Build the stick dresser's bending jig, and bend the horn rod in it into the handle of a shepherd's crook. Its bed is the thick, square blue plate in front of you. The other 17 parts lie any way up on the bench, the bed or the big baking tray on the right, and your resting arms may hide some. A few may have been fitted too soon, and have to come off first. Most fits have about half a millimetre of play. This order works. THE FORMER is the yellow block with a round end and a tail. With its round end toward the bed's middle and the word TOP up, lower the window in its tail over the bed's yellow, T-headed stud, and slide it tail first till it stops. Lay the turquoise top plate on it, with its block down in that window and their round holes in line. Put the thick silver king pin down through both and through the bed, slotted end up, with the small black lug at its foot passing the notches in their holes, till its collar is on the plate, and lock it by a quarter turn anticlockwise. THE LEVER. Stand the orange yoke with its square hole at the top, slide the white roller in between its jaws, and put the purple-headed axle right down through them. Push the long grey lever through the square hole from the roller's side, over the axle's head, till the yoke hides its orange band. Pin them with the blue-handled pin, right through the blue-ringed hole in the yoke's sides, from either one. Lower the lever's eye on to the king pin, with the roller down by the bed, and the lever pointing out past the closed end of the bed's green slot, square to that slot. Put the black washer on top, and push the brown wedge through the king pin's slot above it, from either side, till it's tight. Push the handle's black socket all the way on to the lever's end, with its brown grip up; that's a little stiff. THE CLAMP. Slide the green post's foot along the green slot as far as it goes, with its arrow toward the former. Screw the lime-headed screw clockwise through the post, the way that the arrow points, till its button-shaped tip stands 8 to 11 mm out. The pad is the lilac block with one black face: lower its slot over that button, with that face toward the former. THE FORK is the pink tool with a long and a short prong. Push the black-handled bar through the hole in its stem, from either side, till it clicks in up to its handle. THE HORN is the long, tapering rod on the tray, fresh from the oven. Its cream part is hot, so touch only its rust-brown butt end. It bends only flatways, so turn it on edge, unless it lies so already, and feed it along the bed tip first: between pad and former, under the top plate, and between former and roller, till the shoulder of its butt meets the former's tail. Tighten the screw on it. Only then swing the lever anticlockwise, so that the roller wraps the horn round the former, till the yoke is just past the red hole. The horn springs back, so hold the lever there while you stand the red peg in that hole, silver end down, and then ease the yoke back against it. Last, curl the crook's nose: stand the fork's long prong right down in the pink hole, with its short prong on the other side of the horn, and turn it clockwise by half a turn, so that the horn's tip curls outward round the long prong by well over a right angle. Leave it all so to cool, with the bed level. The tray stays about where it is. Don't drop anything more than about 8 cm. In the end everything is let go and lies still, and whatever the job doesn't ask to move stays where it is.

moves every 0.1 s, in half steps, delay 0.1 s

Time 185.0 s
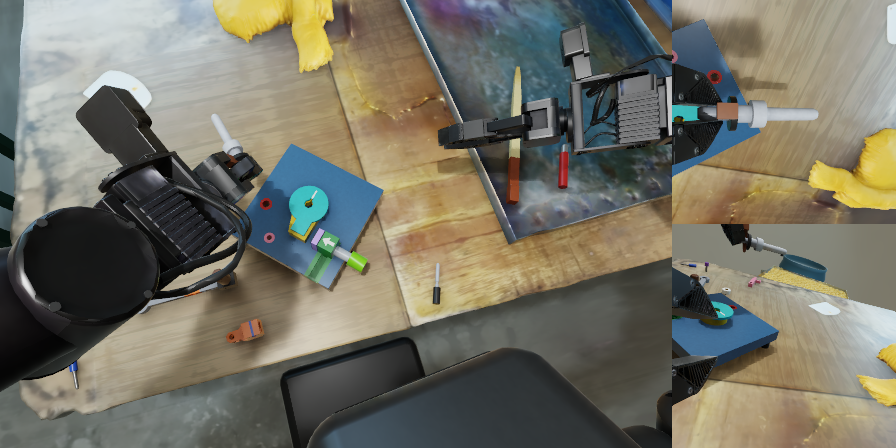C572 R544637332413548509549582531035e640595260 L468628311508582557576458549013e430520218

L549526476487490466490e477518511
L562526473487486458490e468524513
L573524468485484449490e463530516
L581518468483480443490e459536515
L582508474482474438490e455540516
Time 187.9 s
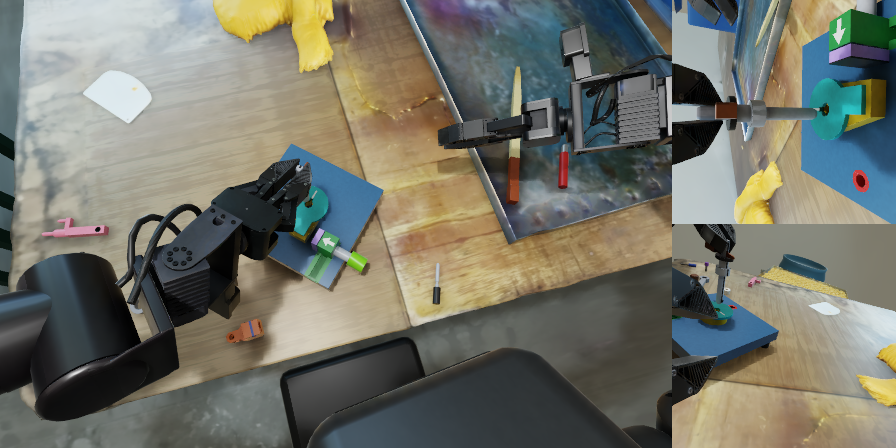C572 R544637332413548509549582531035e640595260 L488628314541549577412500547013e399556220

L505504497
L502504499500498500490
L502504499
L502504499500496500490
L502504499
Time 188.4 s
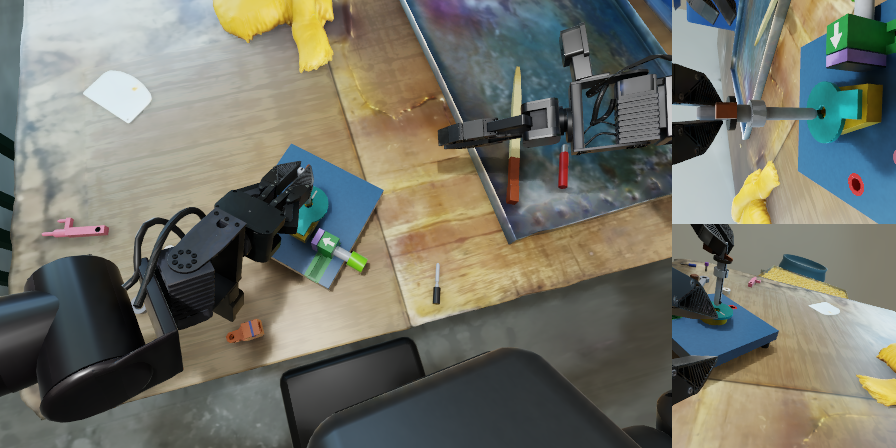C572 R544637332413548509549582531035e640595260 L489629313539549578411500545013e399556221

L505506497
L502506499
L500506500
L500506500
L498506500
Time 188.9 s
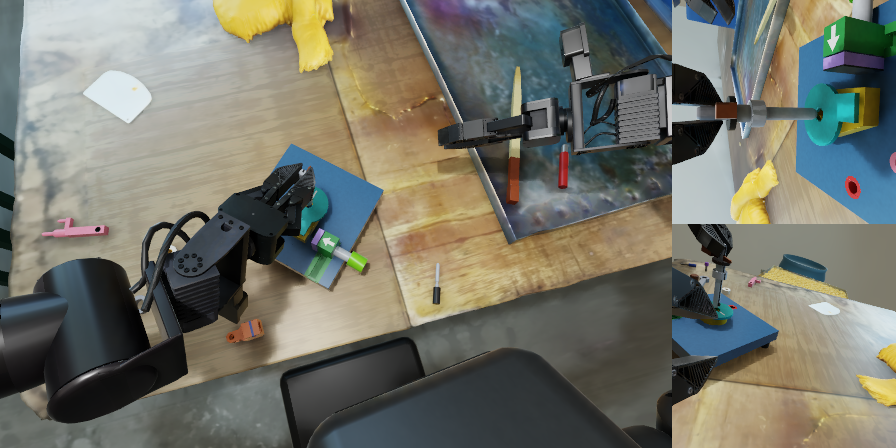C572 R544637332413548509549582531035e640595260 L489630313539549578411501545013e400556222

L498506501
L498504501
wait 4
L500500502
L500502500
L500504500
L500504500
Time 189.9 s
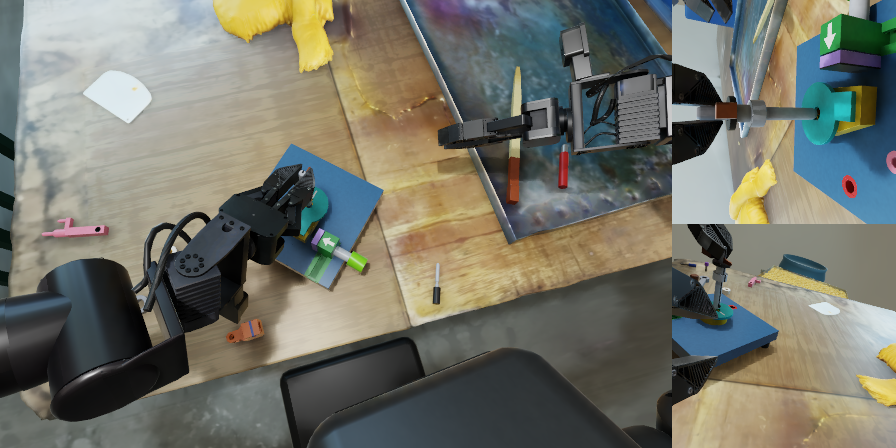C572 R544637332413548509549582531035e640595260 L489631313539549578410501544013e400557223

L500504500
L500504500
L500506500
L500506500
L500506500
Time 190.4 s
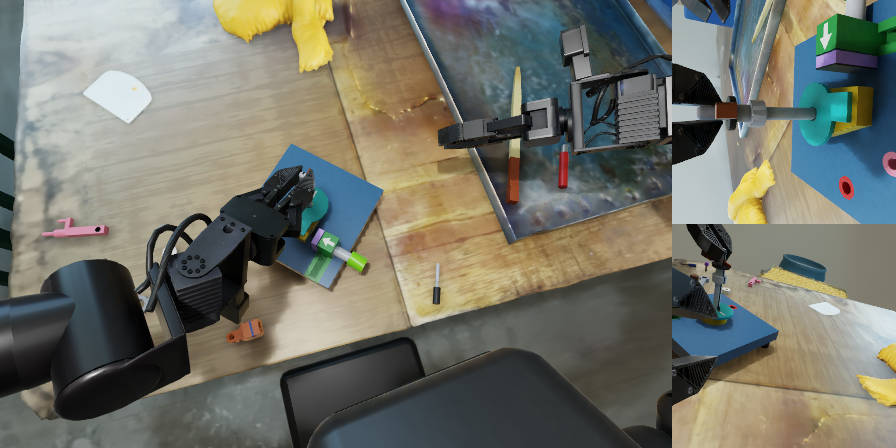C572 R544637332413548509549582531035e640595260 L489632313539549578410501545013e400557223

L500506500
L500506500
L500506500
L500506500
L500506500
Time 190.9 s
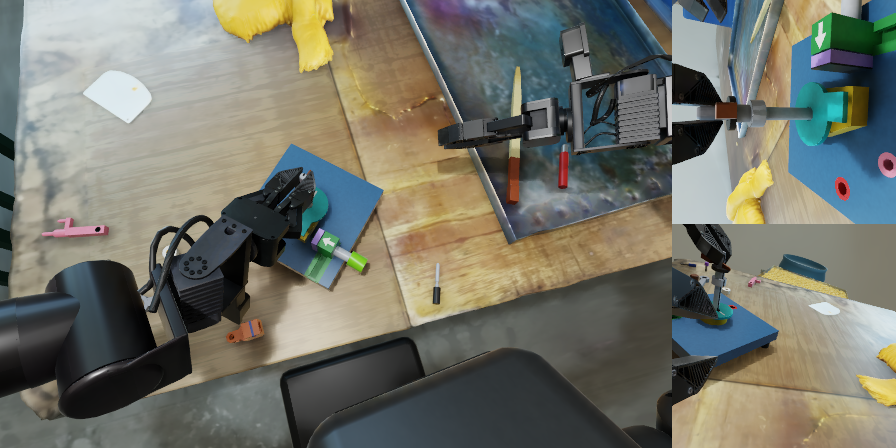C572 R544637332413548509549582531035e640595260 L489633313539549578410501545013e400558224

L500504500
L500504500
L500506500
L500506500
L500506502
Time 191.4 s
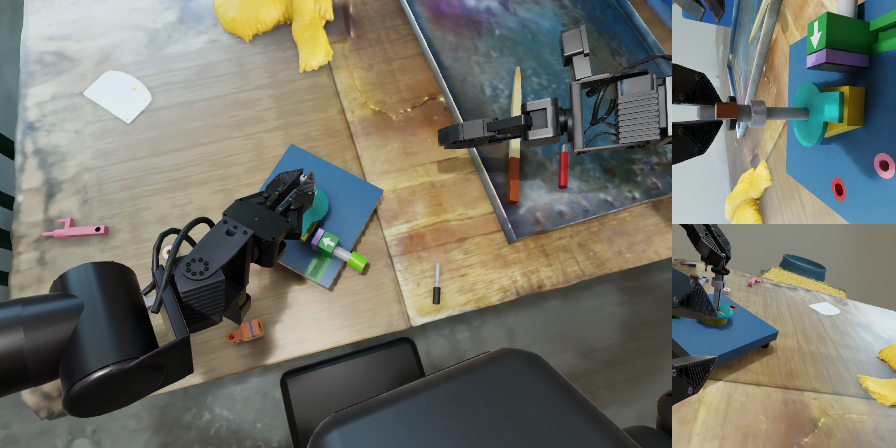C572 R544637332413548509549582531035e640595260 L489635313539549578410501544013e400559225

L500504502
L500506500
L500506500
L500506500
L500506500
